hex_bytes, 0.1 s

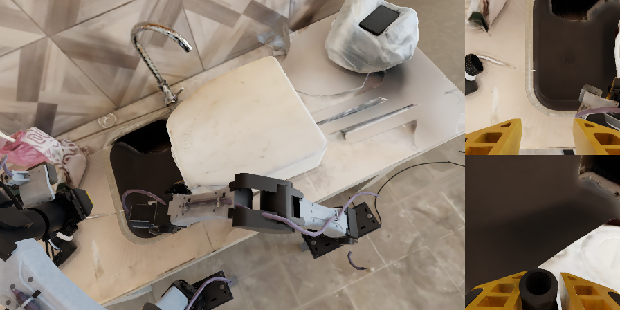R -247 794 207, -9 78 61, -30 -61 73, 21. L -411 528 112, -18 89 42, 91 -1 41, 36. Camera 845, -12 92 37, 99 13 0

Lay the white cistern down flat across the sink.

80B7EC8158017F47F3FFF8008008008008008009CC
